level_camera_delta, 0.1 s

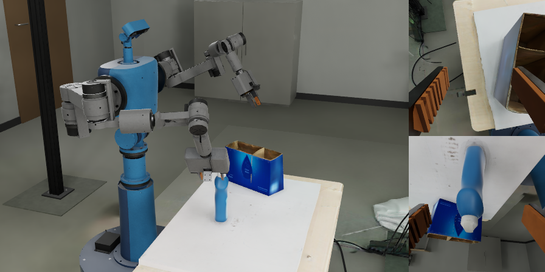R 26 682 1455, 15 81 56, -98 6 18, 68. L 233 577 2004, 47 85 -26, -50 1 -87, 47. Camera 908, 0 34 94, 100 0 0

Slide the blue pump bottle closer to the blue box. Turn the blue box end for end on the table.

R518520515508502505500 L489545461502511503498
